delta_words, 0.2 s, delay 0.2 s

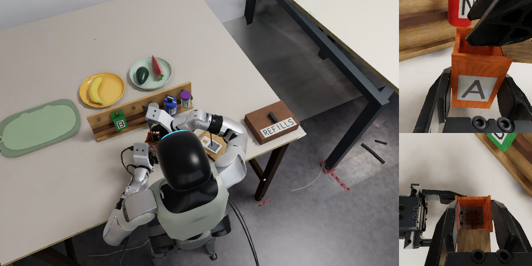R -173 986 618, -78 61 13, 17 1 98, 33. L -173 1039 612, 17 18 97, 99 0 -17, 42. Camera 1104, 0 84 54, 100 -1 0

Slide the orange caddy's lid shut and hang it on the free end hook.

R right 19 down 1 near 3 tipaway 0 L right 0 tipaway 0 close 42
